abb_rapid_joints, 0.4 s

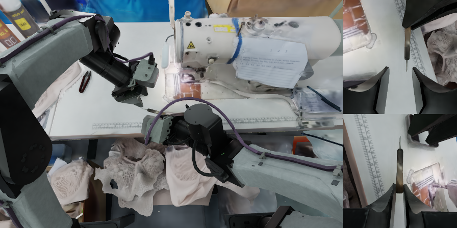R joints 41 90 31 34 -6 -49, 315 9 70, 61 66 -43, 72 -24 65, 11. L joints -12 119 100 -75 44 99, 360 77 106, -20 -67 -71, -95 31 -3, 36. Camera 79 14 575, 43 -4 -90, -5 -100 2
T_ROB_R: MoveAbsJ [40.7,90.4,30.5,33.8,-5.9,-49.3], vmax, fine, tool0;
T_ROB_R: g_MoveTo 11.3;
T_ROB_L: MoveAbsJ [-11.9,118.6,99.9,-75.4,44.4,98.9], vmax, fine, tool0;
T_ROB_L: g_MoveTo 36.0;

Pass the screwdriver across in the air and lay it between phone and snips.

T_ROB_R: MoveAbsJ [40.7,90.3,30.4,35.3,-6.1,-48.8], vmax, fine, tool0;
T_ROB_R: g_MoveTo 0.0;
T_ROB_L: MoveAbsJ [-13.2,119.6,99.3,-77.2,47.0,99.3], vmax, fine, tool0;
T_ROB_L: g_MoveTo 35.8;
